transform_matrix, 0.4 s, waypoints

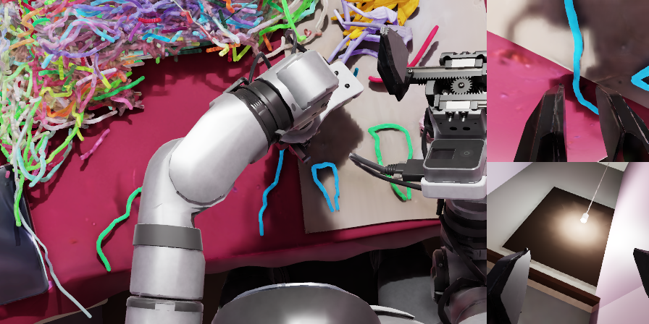R 257 -115 423, 39 26 88, -16 -92 35, 78. L 251 19 22, -13 9 -99, -84 -53 6, 23. Camera 130 -20 940, 11 11 -99, -10 -99 -12
right matrix: -0.908 -0.162 0.386 0.257 0.277 -0.924 0.264 -0.115 0.314 0.346 0.884 0.423; gripper: 0.078
left matrix: 0.520 -0.844 -0.129 0.251 -0.841 -0.533 0.094 0.019 -0.148 0.059 -0.987 0.022; gripper: 0.023

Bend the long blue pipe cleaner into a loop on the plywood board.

right matrix: -0.908 -0.163 0.387 0.257 0.279 -0.923 0.266 -0.115 0.314 0.349 0.883 0.423; gripper: 0.080
left matrix: 0.517 -0.847 -0.123 0.253 -0.845 -0.528 0.087 0.019 -0.139 0.059 -0.989 0.014; gripper: 0.024
